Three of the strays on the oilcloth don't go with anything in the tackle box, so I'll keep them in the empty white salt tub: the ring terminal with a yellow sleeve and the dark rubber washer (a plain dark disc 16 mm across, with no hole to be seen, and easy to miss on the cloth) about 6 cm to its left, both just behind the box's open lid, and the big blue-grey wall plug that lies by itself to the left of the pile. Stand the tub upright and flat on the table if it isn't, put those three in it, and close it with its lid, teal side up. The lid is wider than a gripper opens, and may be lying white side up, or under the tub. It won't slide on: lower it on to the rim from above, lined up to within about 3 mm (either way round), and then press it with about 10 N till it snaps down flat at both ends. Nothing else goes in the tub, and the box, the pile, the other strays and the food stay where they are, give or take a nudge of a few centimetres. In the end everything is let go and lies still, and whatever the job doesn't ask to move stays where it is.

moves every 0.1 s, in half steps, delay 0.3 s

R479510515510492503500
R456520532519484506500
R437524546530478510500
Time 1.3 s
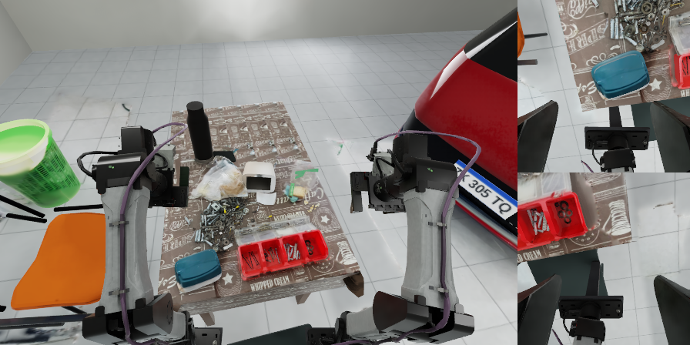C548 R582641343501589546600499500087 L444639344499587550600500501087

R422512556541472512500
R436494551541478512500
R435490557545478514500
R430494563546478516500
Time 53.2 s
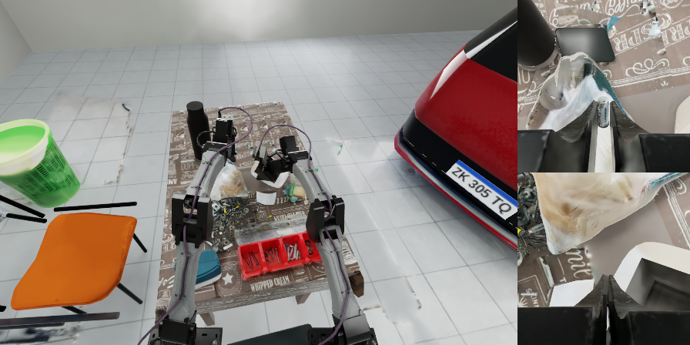C548 R505697414419556516514492599000 L474675439499554584600498502011

R501484494510490497500
R502482499509494499500
R504480502507496500500
R505478506507500500500
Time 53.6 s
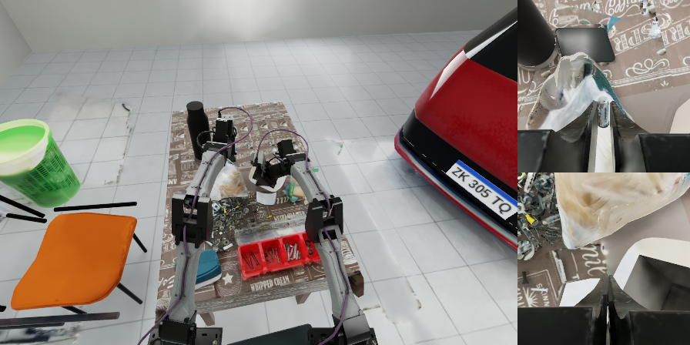C548 R505700411419558511508492599000 L474675439499554584600498502011

R501472509508500501500
R501468512510500500500
R501470512510500500500
R501470512510500500500
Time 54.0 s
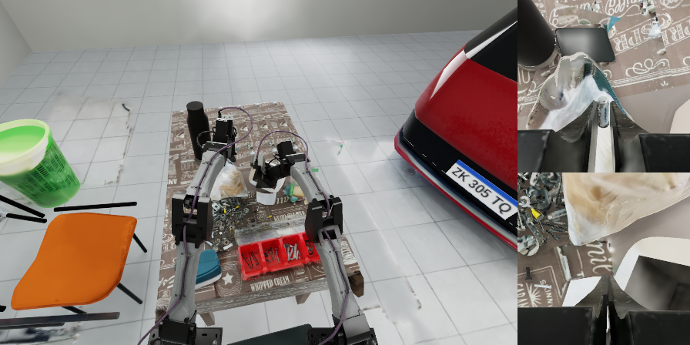C548 R505702409419559509506493600000 L474675439499554584600498502011

R500480507506502501500
R501486504
R501486504
R501486504
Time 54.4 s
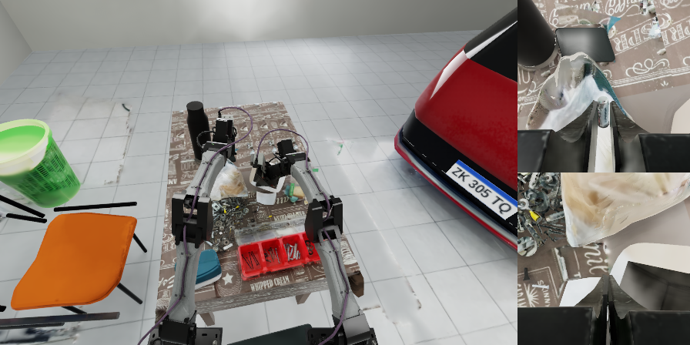C548 R505700410419558510506491599000 L474675439499554584600498502011

R501486504
R501486504
R500488503
R500488503
R500488503
R500486503
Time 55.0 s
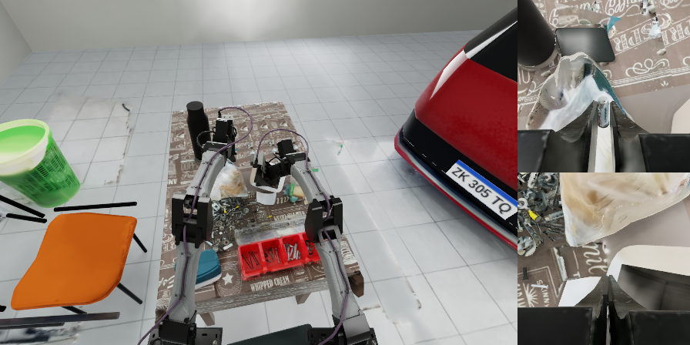C548 R505700410419558511506490599000 L474675439499554584600498502011

R500488503
R498488501
R498488501
R500492500
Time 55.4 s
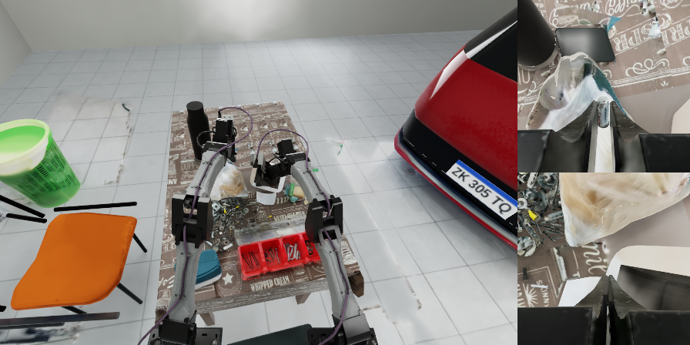C548 R505700410419558511506490599000 L474675439499554584600498502011

hold
R500506497
R500510497
R500510497
